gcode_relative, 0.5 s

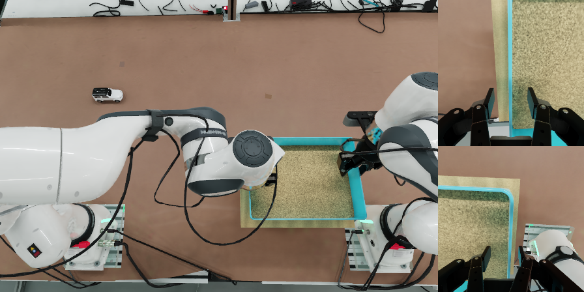R 140 -344 256, -27 5 -96, 2 -100 -5, 51. L 104 -39 250, -1 -8 -100, 0 -100 8, 51. Camera -36 34 1033, 32 2 -95, 0 -100 -2

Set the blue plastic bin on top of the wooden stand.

T1 G91 G1 X6.6 Y-1.5 Z61.9 A0.0 B0.0 C0.0 S50.2
T2 G91 G1 X0.0 Y1.9 Z64.6 A0.0 B0.0 C0.0 S50.1
